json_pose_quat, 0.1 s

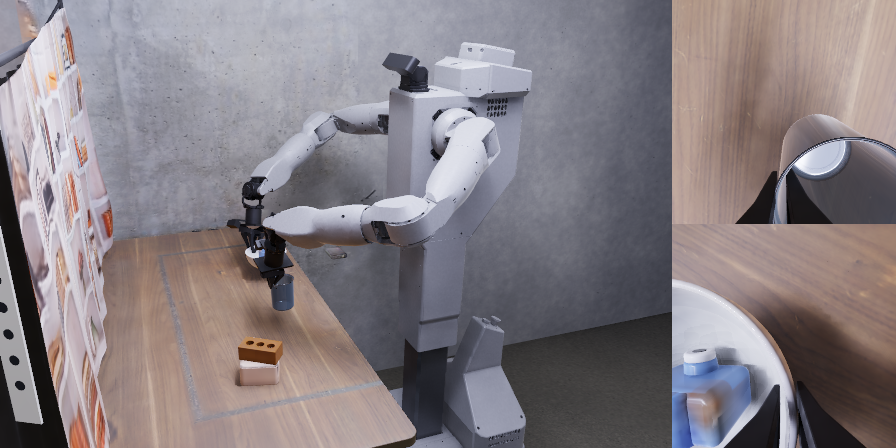R 563 -286 89, 15 34 -93, 49 -84 -22, 10. L 579 60 112, 3 -30 -95, -99 -15 1, 6. Base. Head 0 54. Camera 954 1668 905, -32 -88 -34, -94 34 0
{"right": {"position": [0.563, -0.286, 0.089], "rotation": [0.147, -0.952, -0.241, -0.119], "gripper": 0.010}, "left": {"position": [0.579, 0.060, 0.112], "rotation": [0.104, 0.749, -0.645, 0.110], "gripper": 0.006}, "base": [0.000, 0.000, 0.000], "head": [0.000, 0.948]}

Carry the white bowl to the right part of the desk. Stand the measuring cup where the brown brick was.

{"right": {"position": [0.577, -0.323, 0.090], "rotation": [0.148, -0.952, -0.242, -0.117], "gripper": 0.000}, "left": {"position": [0.613, 0.036, 0.114], "rotation": [0.106, 0.749, -0.644, 0.111], "gripper": 0.001}, "base": [0.000, 0.000, -0.001]}
